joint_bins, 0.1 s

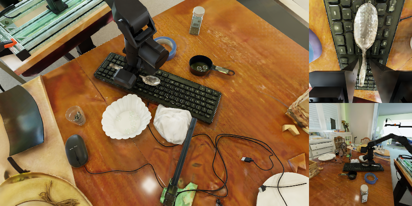R joints 0 141 113 -66 1 -17, 450 -7 42, -8 -3 -100, 29 -96 0, 25. Camera 777 -260 621, -31 33 -89, 74 67 -1

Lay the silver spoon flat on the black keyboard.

128 126 131 124 128 128 155
